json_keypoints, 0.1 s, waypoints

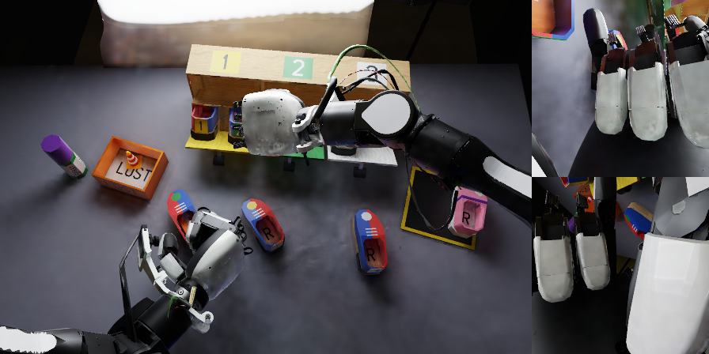R 530 34 114, 6 2 -100, -7 -100 -3, 44, tips 39 106 69, 43 37 75, 22 73 5, 37 71 -9, 48 71 -25. L 374 177 53, 37 22 -90, 52 -86 1, 56, tips 43 -113 73, 43 -31 76, 22 -72 11, 34 -72 -3, 47 -70 -18. Camera 173 51 726, 40 1 -92, 2 -100 0
{"right": {"points": [523.0, 31.2, 233.6, 532.0, 66.0, 114.7, 527.4, 1.9, 112.9], "thumb": [39.0, 106.1, 69.1], "index": [42.8, 37.4, 74.6], "middle": [22.1, 73.4, 4.7], "ring": [36.9, 71.4, -8.9], "little": [48.3, 70.6, -25.5]}, "left": {"points": [329.7, 150.5, 161.7, 393.9, 144.0, 53.6, 354.7, 209.2, 53.2], "thumb": [43.1, -113.1, 72.6], "index": [43.1, -31.2, 76.0], "middle": [21.9, -72.2, 10.8], "ring": [34.3, -71.6, -3.3], "little": [47.0, -70.1, -18.3]}}

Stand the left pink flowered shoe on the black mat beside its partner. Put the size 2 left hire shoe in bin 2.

{"right": {"points": [540.0, 38.3, 215.6, 548.0, 75.1, 96.4, 543.2, 5.3, 95.1], "thumb": [39.1, 105.5, 69.0], "index": [42.8, 37.8, 74.5], "ring": [36.8, 71.4, -9.0]}, "left": {"points": [329.5, 150.7, 143.6, 395.5, 141.3, 35.7, 353.2, 211.9, 35.1], "thumb": [43.3, -111.9, 72.5], "index": [43.3, -32.3, 75.7]}}
